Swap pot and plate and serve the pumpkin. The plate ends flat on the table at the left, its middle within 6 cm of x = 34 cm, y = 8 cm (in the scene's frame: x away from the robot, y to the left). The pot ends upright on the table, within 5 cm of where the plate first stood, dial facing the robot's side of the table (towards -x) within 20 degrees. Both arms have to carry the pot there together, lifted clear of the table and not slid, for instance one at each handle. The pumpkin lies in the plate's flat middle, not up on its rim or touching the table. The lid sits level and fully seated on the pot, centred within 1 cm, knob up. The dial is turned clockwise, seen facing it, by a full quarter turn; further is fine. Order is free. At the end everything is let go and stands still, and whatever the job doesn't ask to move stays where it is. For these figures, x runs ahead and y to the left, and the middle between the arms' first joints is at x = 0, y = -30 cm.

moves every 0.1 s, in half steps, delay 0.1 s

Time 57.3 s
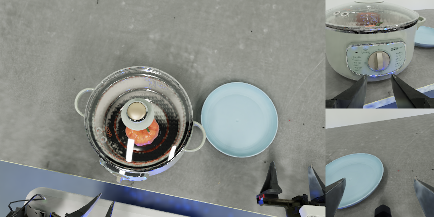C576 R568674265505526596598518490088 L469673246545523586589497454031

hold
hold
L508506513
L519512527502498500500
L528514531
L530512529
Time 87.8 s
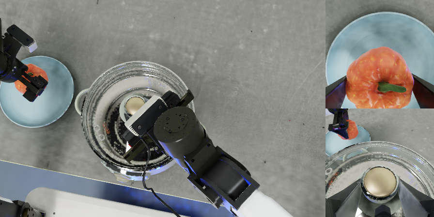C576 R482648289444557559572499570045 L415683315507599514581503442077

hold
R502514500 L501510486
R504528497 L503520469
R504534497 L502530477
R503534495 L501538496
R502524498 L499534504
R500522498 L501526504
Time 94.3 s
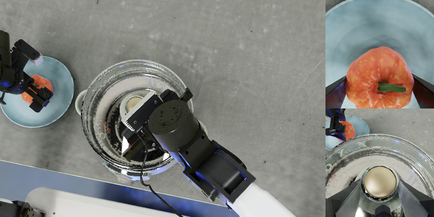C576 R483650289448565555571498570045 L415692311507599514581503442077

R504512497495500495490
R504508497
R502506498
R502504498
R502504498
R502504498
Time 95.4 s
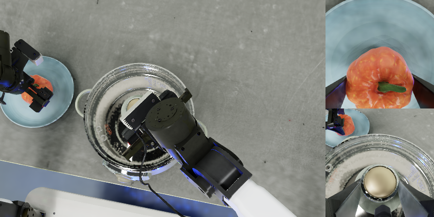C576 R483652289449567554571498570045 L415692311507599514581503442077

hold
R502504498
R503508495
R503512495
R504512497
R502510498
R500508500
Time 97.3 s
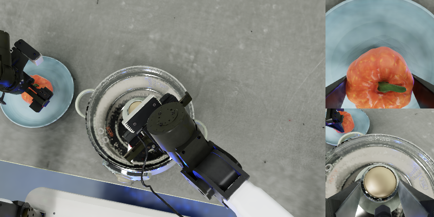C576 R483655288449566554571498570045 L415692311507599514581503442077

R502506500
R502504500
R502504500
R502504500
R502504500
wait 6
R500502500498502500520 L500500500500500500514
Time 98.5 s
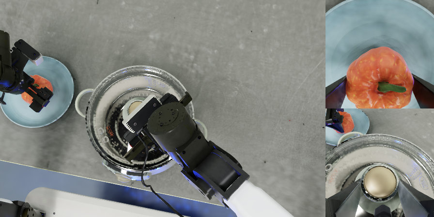C576 R483656289449566554571498570045 L415692311507599514581503442077

R500502500498502500520 L500500500500500500511
R502502498500500498516 L500500500500500500509
R503506493
R503508493
R501506494
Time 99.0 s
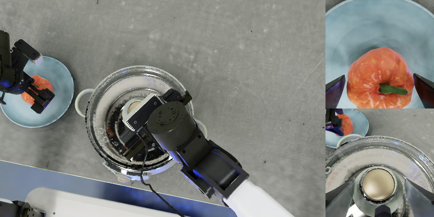C576 R483655289448566555572498569064 L415692311507599514581503442086

R501504496
R513484483 L500472500
R526464473 L500444500
R552458460491516504500 L502414500
R571470453479534508500 L505404493499498496500
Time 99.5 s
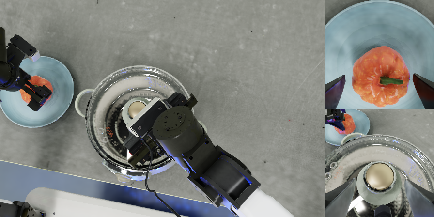C576 R488649284449566555573500568064 L415683312507599515581503442086

R587498452464556515500 L534406465497486482500
R593522453455572518500 L563414442496476468500
R600532455451580519500 L584420426494468456500
R600528457451582519500 L592424422495462452500
R600528455451582519500 L592432422495462452500
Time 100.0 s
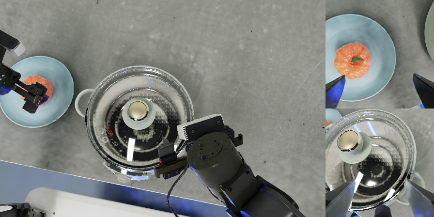C576 R508649274467578554595527519064 L429661300526595518589483458086

R599530454451582519500 L588436427496462454500
R568542473464562513500 L571472455496472466500
R535552494477540508500 L555506480496482478500
R513536502489518504500 L528516497498490490500
R505512503496508503500 L511500504503494495500
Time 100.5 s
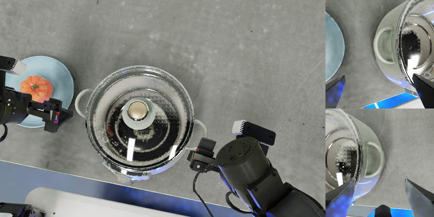C576 R521657270480588544590534472064 L444656290543588522589462476086

L503496504
R504500499 L502496502
R504502499
R504502499
R504502499
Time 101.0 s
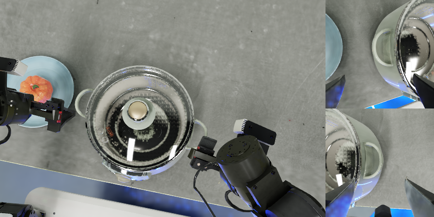C576 R521657270480587544589535471064 L444656290543587523589462476086

hold
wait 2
R500516510500500500465 L500500502500500500460
R497532519502498500465 L500500502500500500460
R492540524502496500479 L501508514500500500460
R486536525 L503518526500498500474
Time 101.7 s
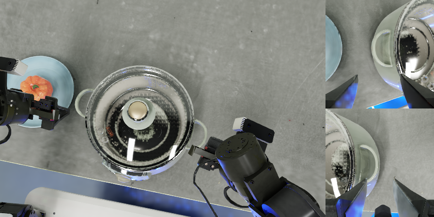C576 R521662272481588544589535470029 L444656291544587524589462476041

R484536525 L506526531500498500487
R484538523 L507528529
R486538523 L510534523
R486538523 L513538518
R489520516 L515538516
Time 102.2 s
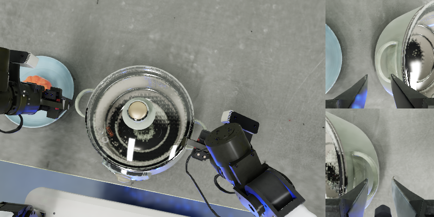C576 R519673278481588543589534470029 L447664297544587523589461477029

R491506508 L517538515
R494498503 L515538514
R496498501 L515538514
L506524511
L499510506
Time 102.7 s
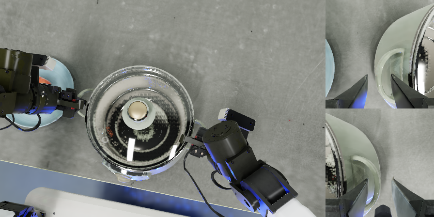C576 R518674278481588544589535470029 L451672299544587523589461477029

L496502503
L496504501
L496504501
L496504501
hold
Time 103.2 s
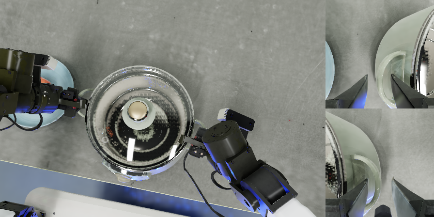C576 R518674278480588544589535471029 L451672299544587524589461477029

hold
hold
hold
hold
R500500500500500500471 L500500500500498500471
R500500500500500500471 L500500500500498500471
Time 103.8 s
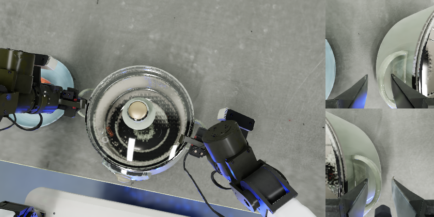C576 R518673279479587544589535471014 L451672299544587524589461477014

R502502500500500500486 L498500500500498502486
R504504497500500498490 L496500501501500504490
R504502497500498498490 L496500501501500504490
R504502497500498498490 L496500501500500502490
R504504497 L496502501
R504502497 L496500501
R504486497 L496484501
R504468497 L496468501
R504452499 L499452504
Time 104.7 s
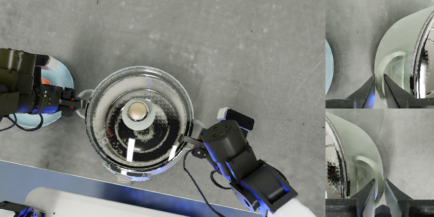C576 R517673277479589541589535471011 L451672297543588519590461480010

R506440509506504497490 L501436518512500498490
R507434517510504498490 L503430528518500497490
R507436515510504498490 L503432526515500495490
R506452513508506501490 L502450524513500496490
R506468513508506501490 L504466524513500496490
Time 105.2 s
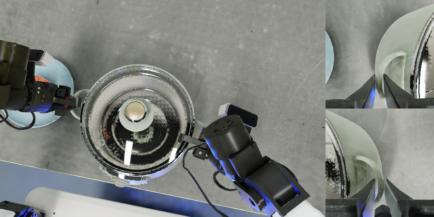C576 R517664277479589540590534472011 L451663296542589518590462480010

R506476513508506501490 L504474524513500496490
R507476515510506500490 L502474524513500496490
R507476515510504500490 L502474524515500495490
R507478515510504498490 L502474524515500495490
R505478515510504498490 L503474526515498495490
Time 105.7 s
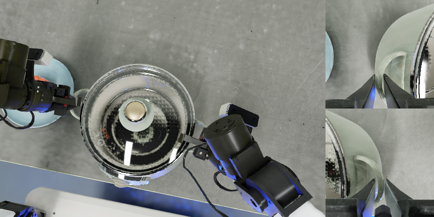C576 R517664276479590539590534471011 L451663296542589517590462480010

R505478515510504498490 L502474524515498495490
R505480515508504501490 L502474524515498495490
R504484513506504501490 L502478522511500496490
R503490508504504501490 L501486518508500499490
R503496504 L500492512
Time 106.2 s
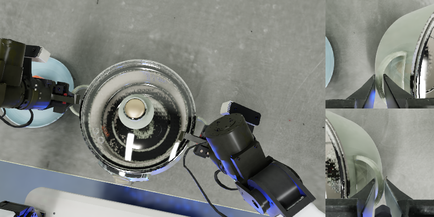C576 R517662278480588543590534472011 L451661298543588521590462478010

L499496508
L499496506
L499496506
L499496506
L499496506
L499496506
L499496506
L499496506
L499498506
L499498506
R527500505 L524496508504496499490
R552500509500500500490 L546498508
R577502512500496500490 L572498507502494500490
R590504512500494498491 L582500505500492500490
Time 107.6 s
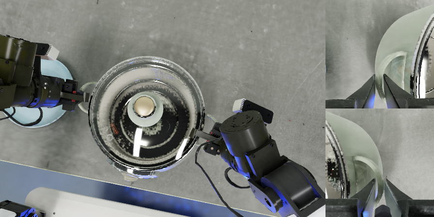C576 R526661280479588543589536471011 L460660299544587524589461478010

R598504515500492498491 L590500504498492500490
R601504516500492498491 L594500503498490502490
R603504518502490498491 L594500505500490502490
R603504518502490500491 L594500503498490502490
R601500520502488500491 L592500504498488502490
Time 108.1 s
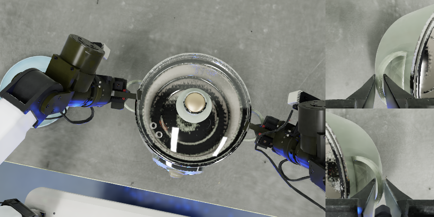C576 R551662283478588541590535473010 L484661300542587525590462480010

R600498525504488499491 L592498506500488502490
R598498525506488499491 L591498506500488502490
R596496525506488501491 L589498506500488502490
R580504524506488501491 L572508503500488502490
R561514523507488503491 L555518502500490502490
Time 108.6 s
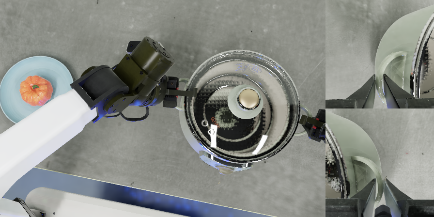C576 R576662286478589539591533476010 L508661301542587527591461484010

R530528519507490505491 L525532502501492504491
R509534517509492504491 L505540503501494504491
R495532517509492504491 L491538506501494504491
R495530517509492504491 L491538504501494504491
R495524517511494504491 L491532504503494504491
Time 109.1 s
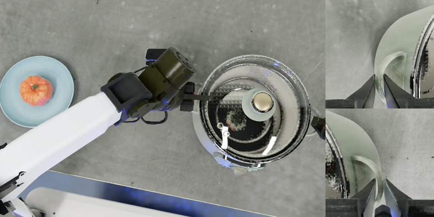C576 R581671286477590537591533477010 L513669301541587527591461486010

R493522518511494504491 L489528504503494504491
R493510518509494504491 L489518504501494504491
R495506515509494504491 L490512502501496506491
R495506515507494503491 L488512500501496506491
R495506515507494503491 L488512500501496506491
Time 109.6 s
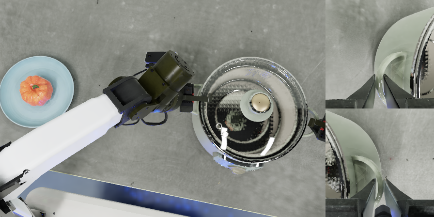C576 R581672286477589539591534477010 L513671302542587528591461486009

R494506513507494503491 L488512500501496506491
R495506515507494503491 L488512500501496506491
R494504511507494503491 L490510500501498506491
R495504507505496503491 L492508499501500506491
R494504503 L491506497
R494504501 L491506497
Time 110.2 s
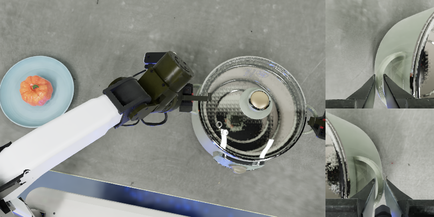C576 R581673288475588542591535480011 L512672302541587528591461488010

R496504499 L494506499
R496504499 L494504499
R497504496 L494504499
R497502496 L496504499
R497502496 L496504499
R497502496 L496504499
R497502496 L496504499
R497502496 L496504499
R497502496 L496504499
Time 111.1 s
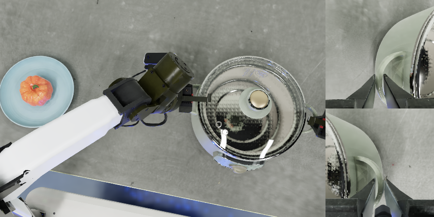C576 R580672289475587542591536481011 L512672302540587529592462487010

R497502496 L496504499
R497502496 L496504499
R497502496 L496504499
R500500498498500500519 L498502500500500502519
R500500500500500500519 L500502502500498500519
R500498500500504502514 L504504497495496497514
R498492502501506504500 L516504489490498492500
R503474495501506504500 L509486482490498490500
R510456488501506504500 L502468477488498490500
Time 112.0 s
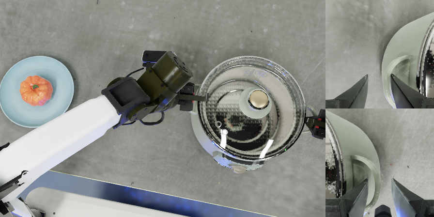C576 R581673288476588541593534484029 L509671304537587533593466485028

R517440481499506504500 L495452472488498492500
R516436477499506506500 L494450469488500492500
R523430469499506506500 L487444460486504488500
R532422464499506506500 L476436460484504489500
R528430466497504507500 L481444461483504487500
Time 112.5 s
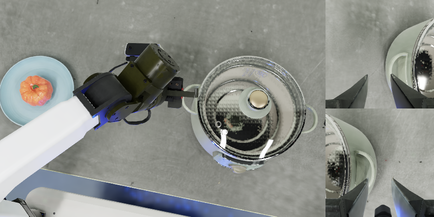C576 R589659283477588543593532483029 L500656303534587536594468487028

R519444470497504509500 L493460461483504487500
R503468481497504509500 L510484466483504487500
R494482491499504508500 L523498471483504487500
R491488497499504508500 L530504474483506487500
R494488501501506506500 L532504474483504487500
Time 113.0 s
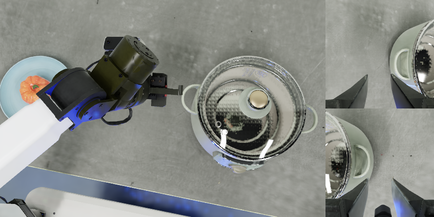C576 R592653279476588541593533484029 L495650301534587535594469487028

R496488499501508506500 L532502474485504484500
R496488499501508506500 L532502474485504484500
R496492501501506506500 L527502479488504488500
R498496500 L518504487491502494500
L511502492495502495500
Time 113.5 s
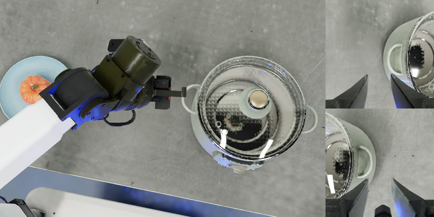C576 R591652279475587542592535482029 L498651298538587530592464488028

L505498495
L502496498
hold
hold
hold
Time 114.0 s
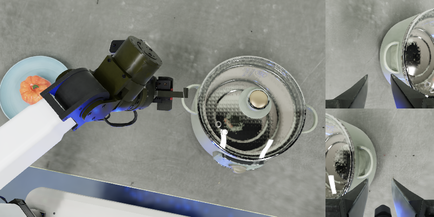C576 R591652279475587542591536481029 L499650298540587529591462487028

hold
hold
hold
hold
hold
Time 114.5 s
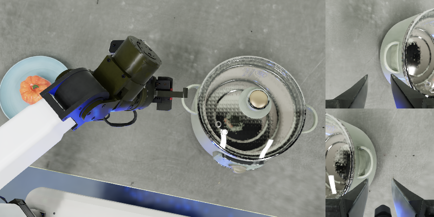C576 R591652279475587542591536481029 L499650298540587529591462488028

hold
hold
hold
hold
hold
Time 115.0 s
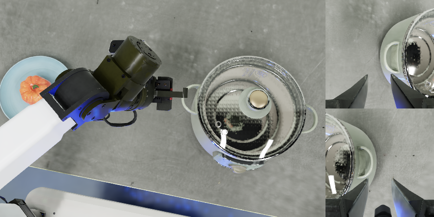C576 R591652279475587542591536481029 L499650298540587529591462488028

done
